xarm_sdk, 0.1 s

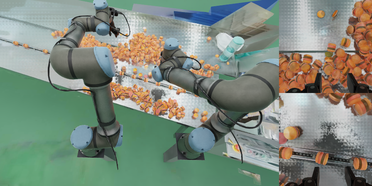R 454 -145 86, 0 0 -100, -15 -99 0, 44. L 751 221 183, 29 -9 -95, -30 -95 0, 43. Camera -163 15 999, 47 0 -88, 2 -100 1
right.set_servo_cartesian([453.9, -145.0, 85.9, -179.7, 0.0, -8.4])
right.set_gripper_position(432)
left.set_servo_cartesian([750.8, 221.3, 183.5, -179.9, -18.0, -17.3])
left.set_gripper_position(421)

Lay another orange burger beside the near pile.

right.set_servo_cartesian([504.3, -89.4, 82.7, -179.7, 0.0, -6.5])
right.set_gripper_position(426)
left.set_servo_cartesian([750.8, 221.1, 183.4, -179.9, -17.9, -17.3])
left.set_gripper_position(424)
